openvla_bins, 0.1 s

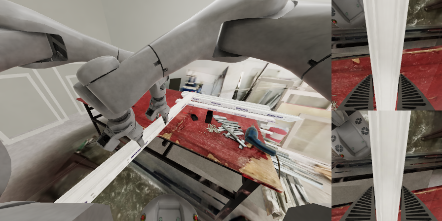R -146 160 475, -1 61 79, -84 -44 33, 61. L -29 69 642, 3 57 82, -84 -44 33, 61. Base. Camera 595, 0 -87 -50

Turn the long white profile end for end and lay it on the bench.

129 128 127 128 128 128 118 129 128 127 128 128 128 50 128 128 128
